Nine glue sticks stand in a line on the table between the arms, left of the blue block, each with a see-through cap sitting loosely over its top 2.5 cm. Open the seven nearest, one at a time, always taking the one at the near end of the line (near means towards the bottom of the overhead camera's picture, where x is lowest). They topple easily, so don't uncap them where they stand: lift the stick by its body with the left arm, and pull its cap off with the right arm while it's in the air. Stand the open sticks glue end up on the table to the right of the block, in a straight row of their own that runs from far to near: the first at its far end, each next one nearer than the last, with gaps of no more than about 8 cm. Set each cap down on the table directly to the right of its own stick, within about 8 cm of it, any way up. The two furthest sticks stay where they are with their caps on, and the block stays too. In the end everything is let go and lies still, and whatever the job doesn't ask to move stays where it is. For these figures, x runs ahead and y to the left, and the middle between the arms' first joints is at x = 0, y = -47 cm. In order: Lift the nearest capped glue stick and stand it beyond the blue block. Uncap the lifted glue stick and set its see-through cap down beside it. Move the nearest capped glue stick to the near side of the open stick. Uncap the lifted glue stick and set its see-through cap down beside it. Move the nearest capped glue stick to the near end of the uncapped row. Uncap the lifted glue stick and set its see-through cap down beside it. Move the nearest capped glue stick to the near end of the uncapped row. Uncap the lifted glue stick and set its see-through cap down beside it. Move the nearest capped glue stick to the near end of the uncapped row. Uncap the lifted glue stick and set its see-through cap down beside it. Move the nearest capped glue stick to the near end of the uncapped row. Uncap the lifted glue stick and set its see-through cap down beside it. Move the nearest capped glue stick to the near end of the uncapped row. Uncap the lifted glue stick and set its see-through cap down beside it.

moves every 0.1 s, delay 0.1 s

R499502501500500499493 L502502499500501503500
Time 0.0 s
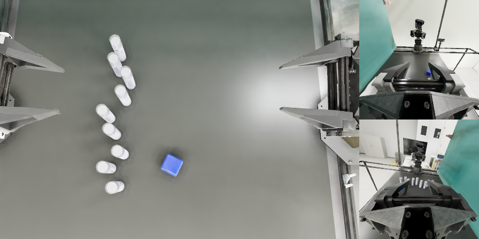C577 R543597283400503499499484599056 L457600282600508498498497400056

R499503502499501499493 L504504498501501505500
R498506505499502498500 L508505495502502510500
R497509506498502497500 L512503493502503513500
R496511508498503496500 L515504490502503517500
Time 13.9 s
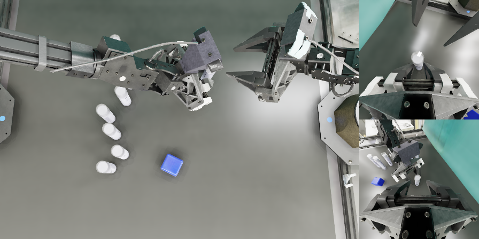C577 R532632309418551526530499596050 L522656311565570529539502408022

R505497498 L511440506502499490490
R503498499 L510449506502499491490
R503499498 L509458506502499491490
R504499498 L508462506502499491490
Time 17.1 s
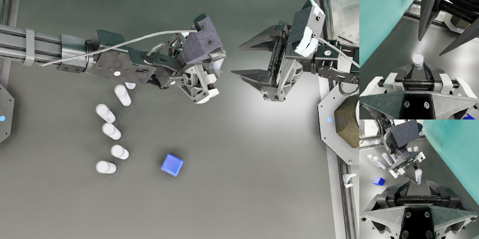C577 R534630309418552526530499595050 L525647313572562531540500408022

R501502499
R501502499
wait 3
R495499502 L502492501501500498490
R489498504 L503485501501500497490
R481496506 L502487501
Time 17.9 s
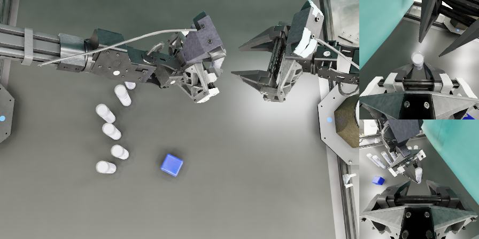C577 R533632309419553526530499595050 L526645314573561532540500408022

R475493509 L502493501
R476496509 L501497501
R478498509 L501498501
R481500507 L502498500
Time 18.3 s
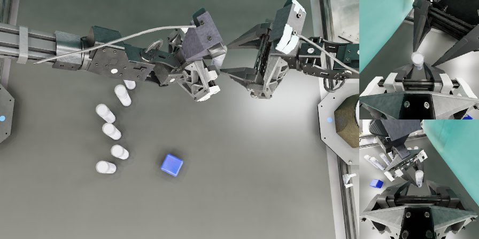C577 R527632311419553526530499596050 L526644314573560532540500408022

R482500507 L502497499
R485497502 L504496498
R488495499 L506495495
R490494496500498503465 L508492494500501497490
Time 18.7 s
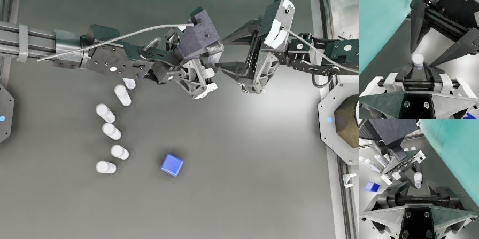C577 R525634314420553528532499595048 L524645316571561533542501409022

R490493495500498503465 L508492493500502497490
R492493496500498502478 L507493493500502498490
R494494498500499502492 L507493493
R494494498500499501492 L506494493
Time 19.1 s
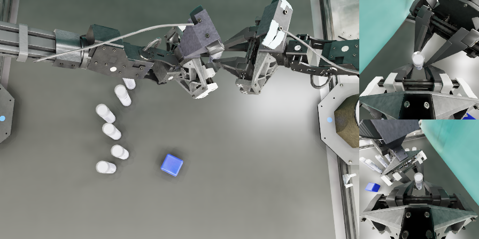C577 R524634314419553526531500595022 L524645316572561533542500409022

R494493498501499502492 L506493494
R494479499 L506494495
R494466499 L506493495
R506461498 L506494494
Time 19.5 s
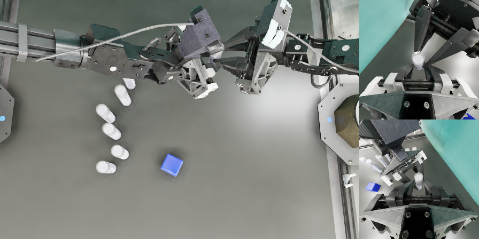C577 R524632314421555526531500595022 L525643316573560533541500409022

R516462498501500504490 L505500495
R526476499502500504490 L502508495
R533493499502501503490 L498517497499500503490
R539507501 L494524500499499505490
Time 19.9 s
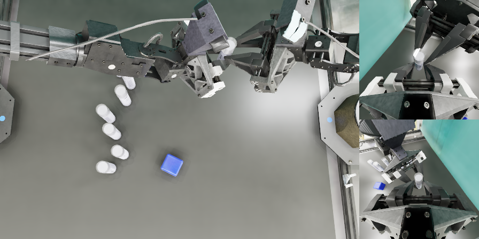C577 R531625311419552526531501595023 L529636313578555531537499407023

R529508505 L492525504499497505490
R521521509 L491525508498496505490
R509531503500500500500 L496517504499498503490
R505540501 L498516500499500503490
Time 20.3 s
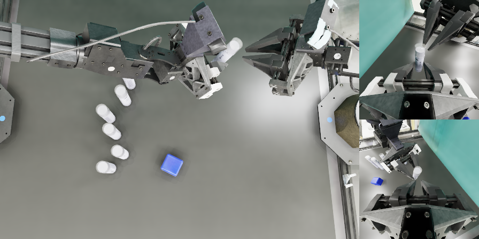C577 R539632312419551528532499595012 L527639314575557532540499408022

R500500500500500500500 L500500500500500500490
R500500500
R499498501
R498501501
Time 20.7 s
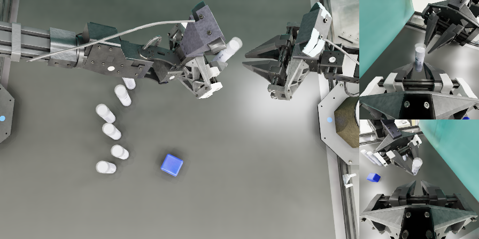C577 R539635312419552528532499595012 L527639314575557532540499408022

hold
hold
hold
R500499500501498500538 L500502500501498499490
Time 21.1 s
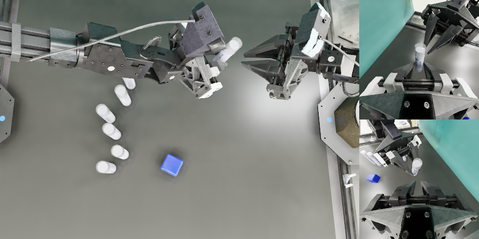C577 R539635312419551528532499595012 L527639314575557532540499408022

R500496499500497500538 L499505500501496498490
R500493500500497500524 L498508498504493497490
R501488502501497500505 L498512495506491496490
R499484502502495500500 L498517491508490496490
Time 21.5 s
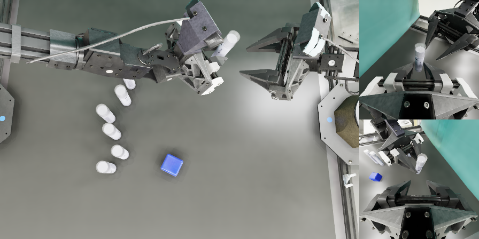C577 R540635311418552524529501596049 L526638317575551542550497414022

R496480503503494500500 L498521490508488495490
R493480503504493500500 L497522491508487495490
R492482502505493501500 L497521493507488496490
R492485502504495501500 L497518494506491497490
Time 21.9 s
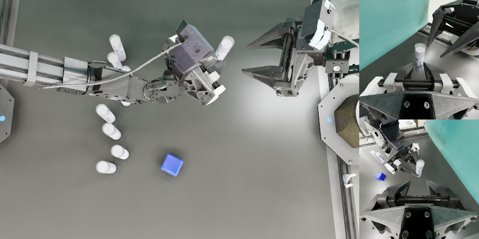C577 R539631310417553518522501598049 L525642316570541558564499423022

R492486502502497501500 L499514495505492497490
R491487503501498501500 L501512495505492497490
R491488504502498502500 L501511494505493497490
R492490504 L502509493504494497490
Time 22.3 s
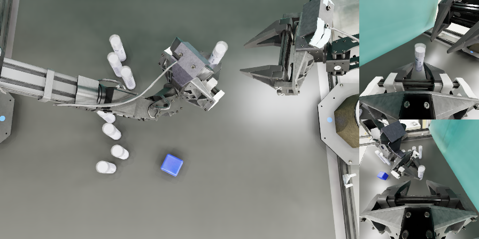C577 R536628309416552515517500599049 L523645316565535567572500431022

R493490504501499501500 L502508493503495497490
R494491505 L502508493502497498490
R495492505 L503505494
R497493506 L504504494
